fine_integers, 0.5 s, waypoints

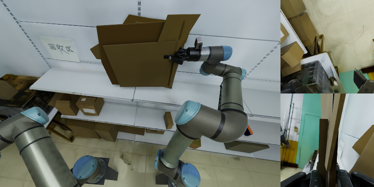R 510 -119 873, 4 99 -11, 98 -2 18, 25. L 97 667 632, 20 43 -88, -92 40 -2, 87. Camera -56 1 1184, 65 2 -76, 7 -100 3
51037,-11879,87307,-12235,-14063,-13063,2550,9677,66716,63168,-14873,22507,3502,8723

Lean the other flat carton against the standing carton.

56420,-17450,84187,-12637,-12141,-12402,15,9680,66717,63173,-14879,22513,3487,8733
